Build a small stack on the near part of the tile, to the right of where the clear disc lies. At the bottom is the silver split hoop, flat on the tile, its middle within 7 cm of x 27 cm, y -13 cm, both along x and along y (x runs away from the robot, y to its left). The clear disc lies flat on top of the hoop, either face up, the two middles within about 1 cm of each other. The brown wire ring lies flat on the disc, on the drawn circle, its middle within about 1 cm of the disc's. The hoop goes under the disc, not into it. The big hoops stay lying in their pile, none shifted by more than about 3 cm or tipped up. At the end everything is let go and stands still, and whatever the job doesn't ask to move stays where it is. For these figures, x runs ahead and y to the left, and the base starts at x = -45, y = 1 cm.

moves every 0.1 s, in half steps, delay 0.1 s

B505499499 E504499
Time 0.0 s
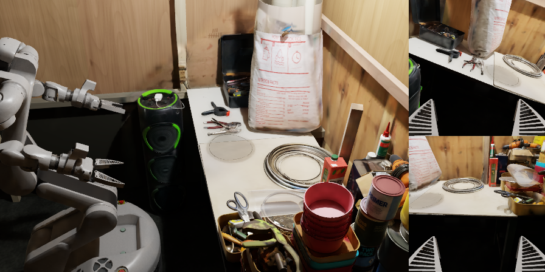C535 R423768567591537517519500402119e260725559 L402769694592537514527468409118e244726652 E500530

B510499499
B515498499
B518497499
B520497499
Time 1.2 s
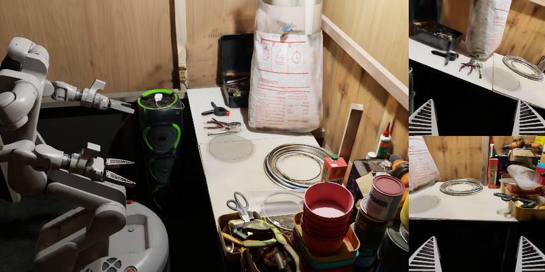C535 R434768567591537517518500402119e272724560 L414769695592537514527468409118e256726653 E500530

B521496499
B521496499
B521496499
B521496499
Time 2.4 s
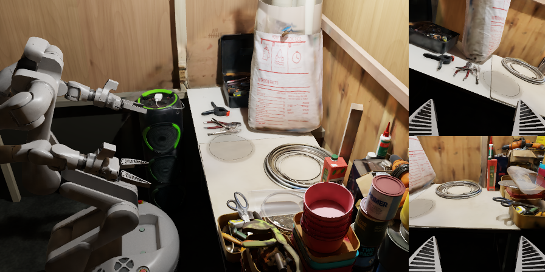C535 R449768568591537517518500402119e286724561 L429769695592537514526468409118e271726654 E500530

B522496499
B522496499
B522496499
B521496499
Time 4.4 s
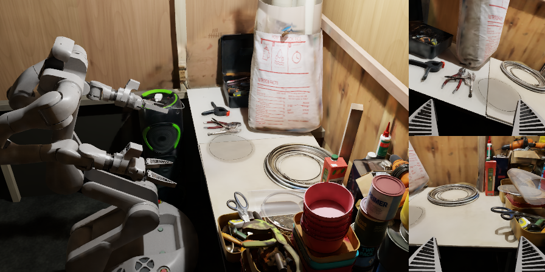C535 R474768568592537516517500401119e311724563 L455769695592537513526468409118e296726656 E500530

B521496499
B521496499
B521496499
B521496499
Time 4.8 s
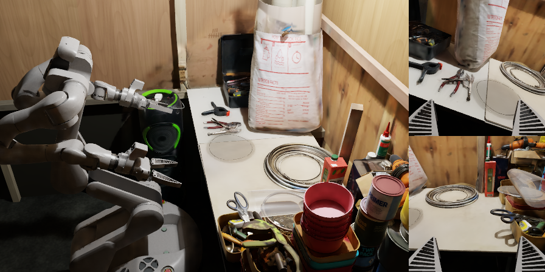C535 R478768568592537516517500401119e316724563 L460769695592537513525468409118e301726656 E500530

B521496499
B522496499
B522496499
B522496499
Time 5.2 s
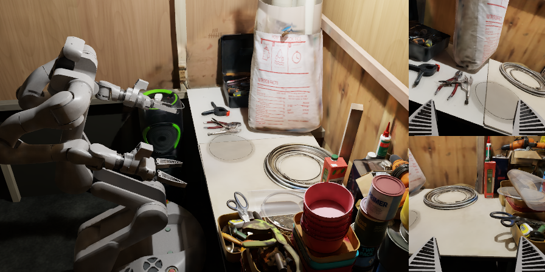C535 R483768568592537516517500401119e320724563 L465769695592537513525468409118e306726656 E500530

B521496499
B521496499
B521496499
B521496499
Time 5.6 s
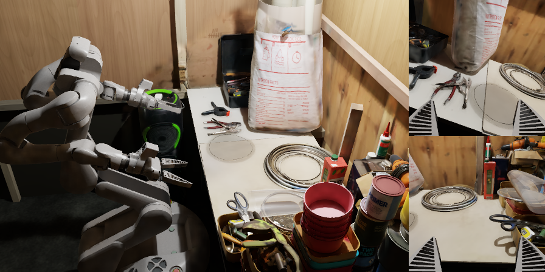C535 R488768568592537515517500401119e325724563 L470769695592537513525468409118e311726656 E500530

B521496498
B521496498
B521496499
B521496499
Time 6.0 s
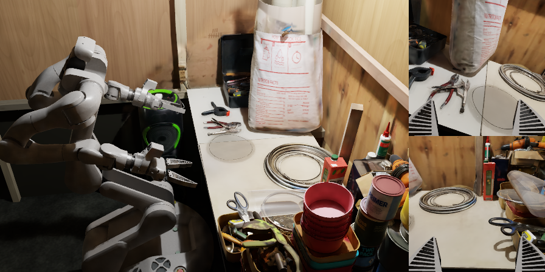C535 R493768568592537515516500401119e330724564 L475769695592537512525468409118e316726657 E500530

B521496499
B521496499
B521496499
B521496499
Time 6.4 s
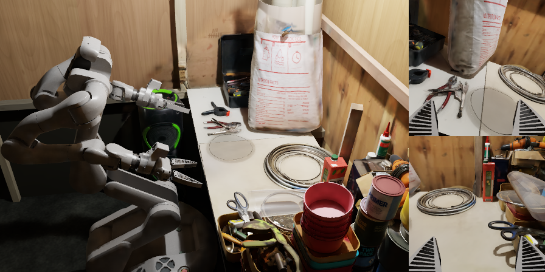C535 R498768568592537515516500401119e335724564 L480769695592537512525468408118e321726657 E500530

B521497499
B521497499
B521497499
B521496498
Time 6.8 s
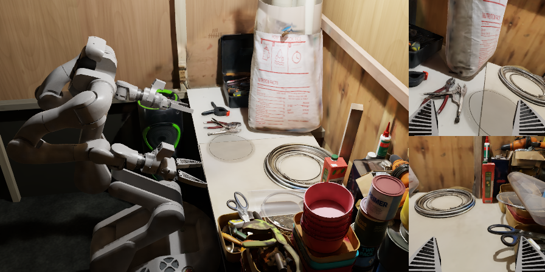C535 R503768568592537515516500401119e340724564 L485769696592537512525468408118e326726657 E500530

B521496499
B521496499
B521496499
B521496498
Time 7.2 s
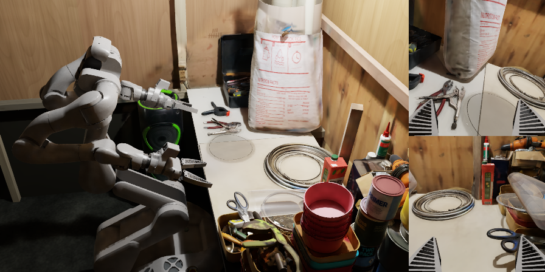C535 R508768568592537515516500401119e345724564 L490769695592537512525468408118e331726657 E500530

B521496498
B522496499
B522496499
B522496499
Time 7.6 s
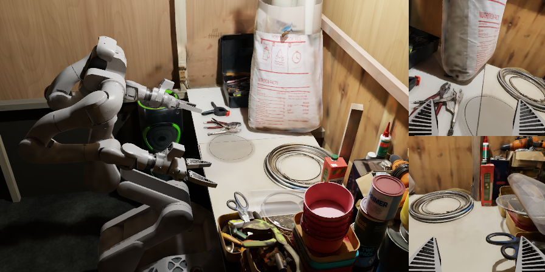C535 R513768567592537515516500401119e350724564 L495769695592537512524468408118e336726658 E500530

B521496499
B521496499
B521496499
B521496499
